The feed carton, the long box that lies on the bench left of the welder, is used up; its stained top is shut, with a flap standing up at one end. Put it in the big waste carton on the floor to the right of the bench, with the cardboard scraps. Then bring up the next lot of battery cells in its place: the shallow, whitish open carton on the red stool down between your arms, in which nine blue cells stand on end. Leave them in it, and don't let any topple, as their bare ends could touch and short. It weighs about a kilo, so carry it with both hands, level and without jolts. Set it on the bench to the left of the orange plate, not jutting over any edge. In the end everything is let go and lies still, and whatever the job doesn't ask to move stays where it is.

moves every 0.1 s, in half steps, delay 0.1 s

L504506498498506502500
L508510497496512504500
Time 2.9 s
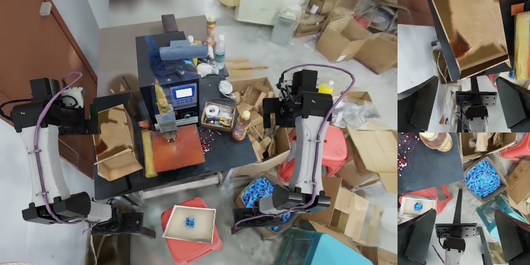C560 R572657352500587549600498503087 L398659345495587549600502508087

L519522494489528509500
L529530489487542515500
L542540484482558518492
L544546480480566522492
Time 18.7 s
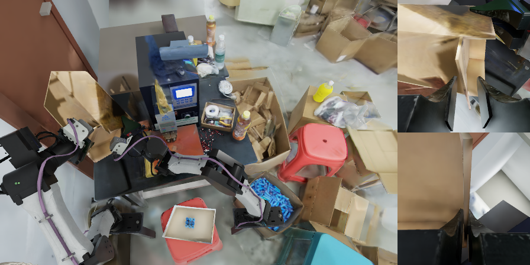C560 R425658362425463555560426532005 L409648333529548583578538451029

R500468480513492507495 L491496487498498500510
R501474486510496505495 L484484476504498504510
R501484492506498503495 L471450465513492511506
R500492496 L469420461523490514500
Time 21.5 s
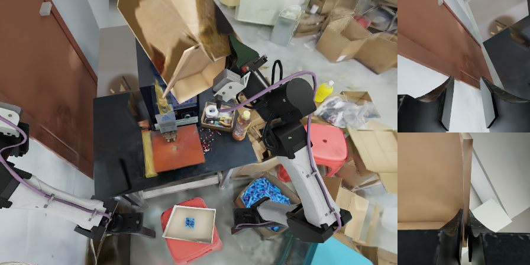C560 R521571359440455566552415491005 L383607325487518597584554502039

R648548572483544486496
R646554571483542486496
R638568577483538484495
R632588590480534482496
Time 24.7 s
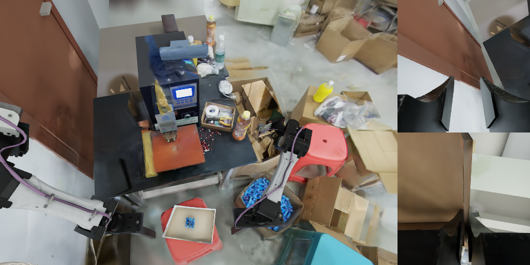C560 R607742429464513592485401508005 L383607325487518597584554502039

R508644475499508484495
R508628475499508486495
R508606479499508490495
R508594481497508492495
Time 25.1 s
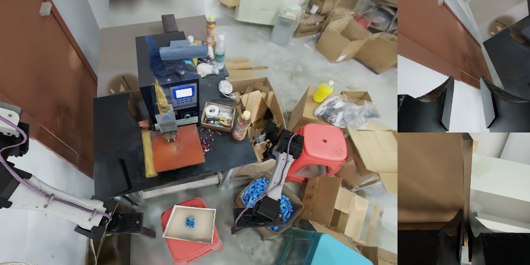C560 R606763426465514593479403506005 L383607325487518597584554502039

R508578481494508495495
R508568481494508497495
R508554483492506499495
R509544485492506501495
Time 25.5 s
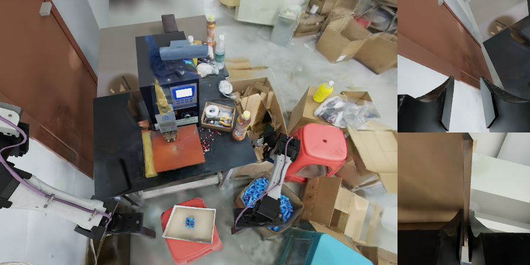C560 R606770425466513593475403504005 L383607325487518597584554502039

R509540485490506501495
R507540485490506501495
R507542485490506503495
R507542485490506503495
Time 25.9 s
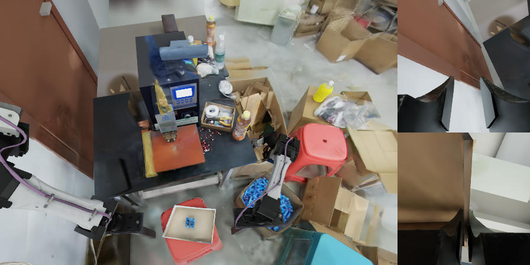C560 R606770425466512593475403503005 L383607325487518597584554502039

R507540485490506503495
R507530489490506503495
R505518494494504501495
R500512496494502501495
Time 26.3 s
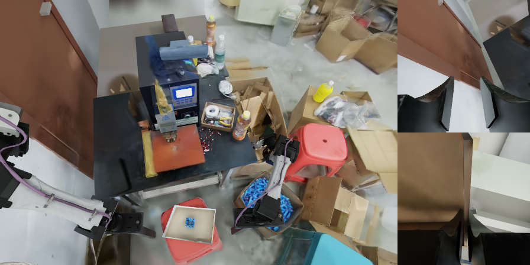C560 R607774424468514594475403506005 L383607325487518597584554502039

R498512496494500503495
R498512496494500503495
R498510496496500504495
R498510496496500504495
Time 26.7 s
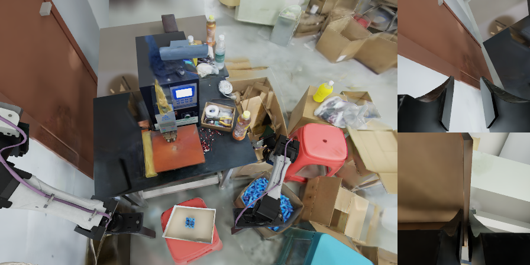C560 R607774424468515594475403506005 L383607325487518597584554502039

R498510496
R498508496
R498508498
R498508498
R498506498
R498506498
R498506498
R500506498
R500506498
R500506498
R500504500
R500504500498500502522
R500504500498500502522
R500502500498500502517
R500494502
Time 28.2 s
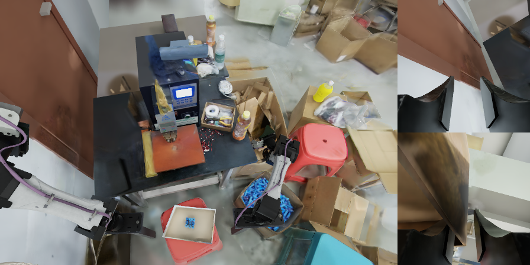C560 R607776423468517593476403509026 L383607325487518597584554502039

R500492504
R500490504
R502490504
R503488494 L503512506492500497500
R504486482 L507524513486500495500
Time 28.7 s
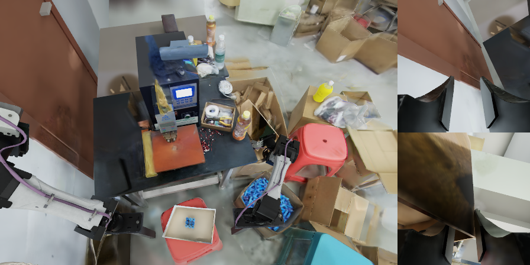C560 R607776423468517593477403510026 L382607325486518597584554502039

R507478465 L518550524471500491500
R514462455506500497500 L524574528459496488500
R520422456508500497500 L533614531439490483500
R522390460510496497500 L531646531426480479500
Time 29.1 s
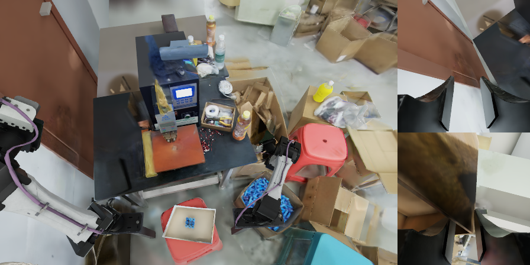C560 R607780414470522593480403516026 L389613330496531595584552487039

R517356471506494499500 L538662523421470483500
R512340481504494502500 L537668517423462489500
R496334476493494511507 L546662506432456498500
R485344465480494522507 L554652501444456503500
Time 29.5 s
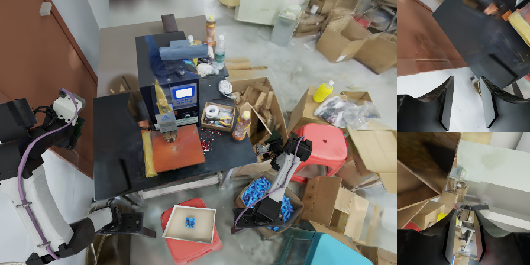C560 R611761407472522593483403518027 L403640336504566575587534465039

R460362436467494535508 L561638491457458508500
R441376414458496542500 L566622486471458509500
R413406392452496544500 L570604482485464509500
R394430378448494546500 L572592480493468505500
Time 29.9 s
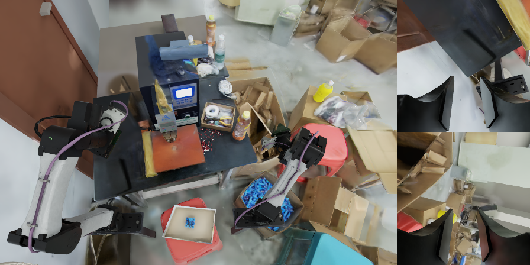C560 R607734398470529591494404528036 L418666332495587548588526461039

R375460368446492543500 L571582474502472504500
R364478361444490543500 L571578470504476502500
R350496360444484537500 L570576462508482499500
R344504358445480531500 L568574456508484497500
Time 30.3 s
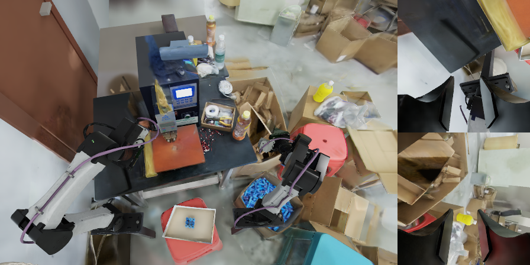C560 R592719380464540584508411546036 L431683325489591539588528462039

R342514355446474525500 L567574448509488495500
R341520351446470519500 L567574446509490493500
R341528349447464513500 L563580441509490491500
R341532345447456507500 L562584437509490491500
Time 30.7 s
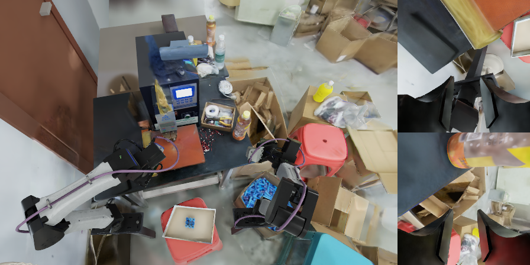C560 R569715362450550571507421561036 L441698314488592537587527459039

R346538342446448499500 L562590435507490489500
R352540340446442493500 L562594435505490486500
R362544341447436487500 L558602441505488484500
R375542346447434483500 L555606443503486484500
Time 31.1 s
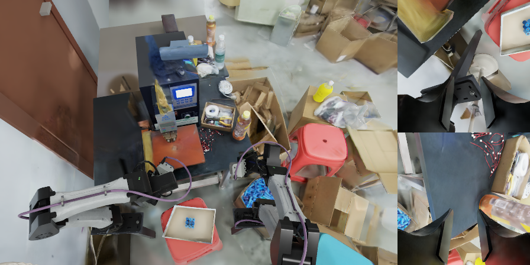C560 R543716343434562543484433572036 L450713301492593537587525457039

R392542356452434478500 L555606451502484482500
R403534369460434474500 L556606455502484480500
R414536382466436471500 L552606458500484478500
R422546385469436469500 L550608460498486476500
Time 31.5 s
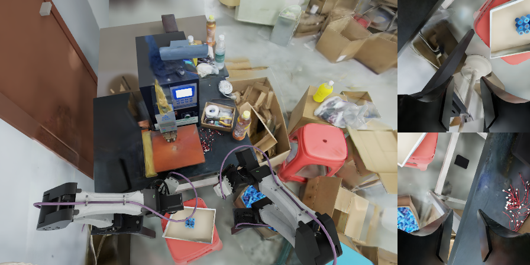C560 R522722321432574501447451569036 L455731292494593536589522459039

R438562388473436467500 L547608468498484474500
R448574391475436470500 L545608472498484474500
R465592398476436474500 L542610476498486474500
R477608402476436476500 L540612477496486474500
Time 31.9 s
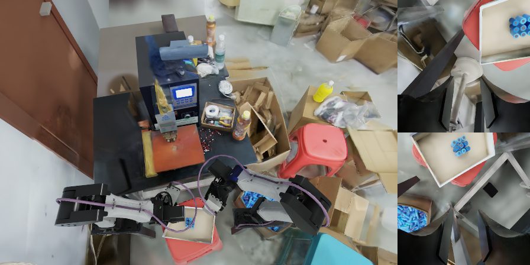C560 R513735301456582464417477550036 L457749287497594535592516464039

R496624411474442482512 L536610483498488474509
R506630416471446489512 L533606487498488474509
R510624435472458499513 L531594489498490474511
R507616444475466508506 L529584493498492476506
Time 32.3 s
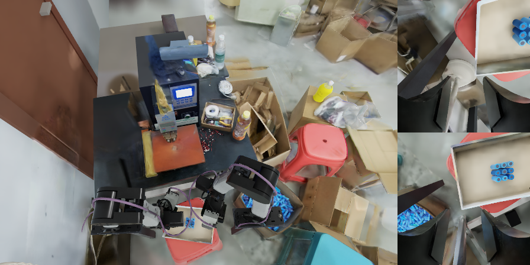C560 R517758287485581444404501528048 L456767285500594533594511468048

R502596460481476514506 L527568494500494478506
R499582466485482515500 L522558496502496482500
R494558473489488515500 L518542496501498484500
R496544478489490511500 L512532495501498488500
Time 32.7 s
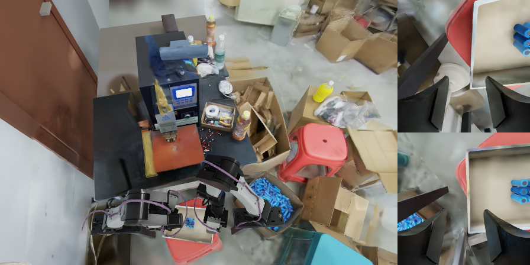C560 R520775282491577437402503518055 L457779284505594533595505471055

R496522480489492509500 L512518497501498492500
R500508478490494505500 L504510496
R506498476488494503500 L498506498
R512496473486494499500 L494506497
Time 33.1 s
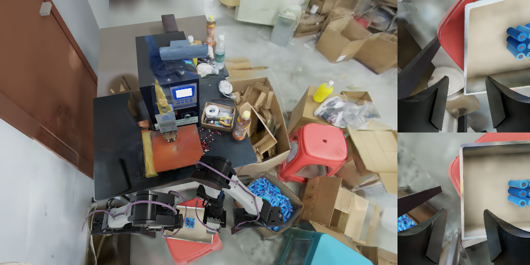C560 R518780283488578438401498517055 L460781284510594533596500471055

R515494471486494497500 L492506497
R519494470486496497500 L490506497
R518496474486496495500 L490506497
R516496481490498495500 L492504497
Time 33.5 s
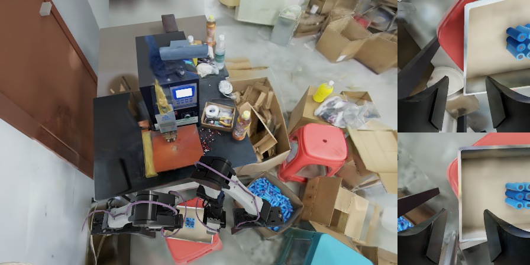C560 R517780282487576436401496515055 L460781284510594533596500471055

R515496487492498495500 L496502500
R511496491496498496500
R506498497
hold
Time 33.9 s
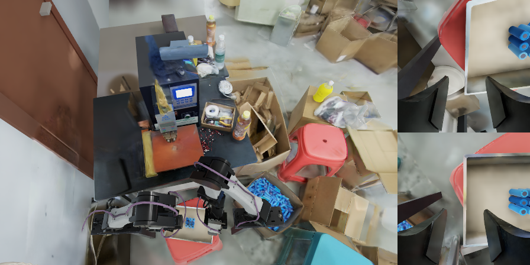C560 R519779280489574433401498514055 L459782284509594533596500472055

hold
hold
hold
hold
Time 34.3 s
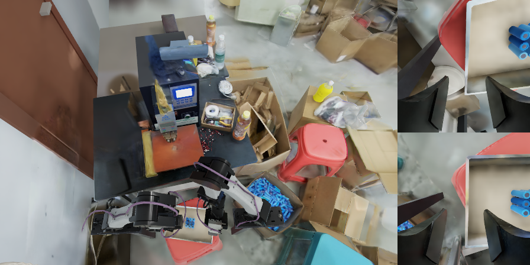C560 R520779279490574433401499514055 L459782284509594533596500472055

R490506503 L510508505
R480512504 L519516510
R481524506502500498500 L517530508
R491534505502502498500 L520540506
R502540502 L516546505
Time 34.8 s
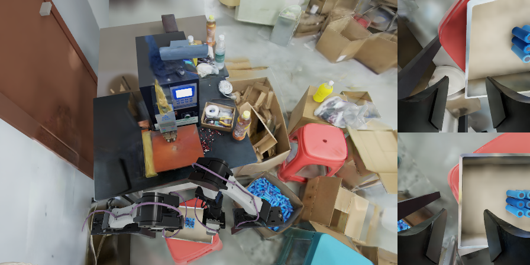C560 R517781280490574433401498513055 L459785284507594533596503472055

R500544504 L516548503
R491546509506504503493 L524546504503500492493
R485546513508504505493 L526546504501500490493
R487540515507504507480 L522540504501500490480
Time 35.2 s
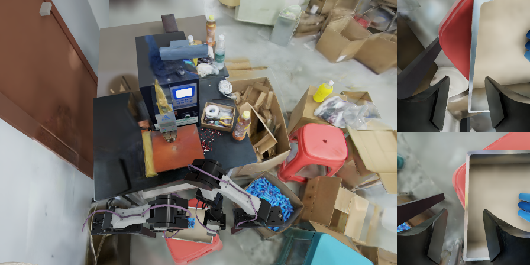C560 R519788279492573432401501513051 L458793284505594533596505472051

R493534513508502505484 L518534502503500490484
R497524512508502505475 L514520499503500490475
R499516514508502505484 L508508497503500490484
R497510514508502505473 L512500499503500492473
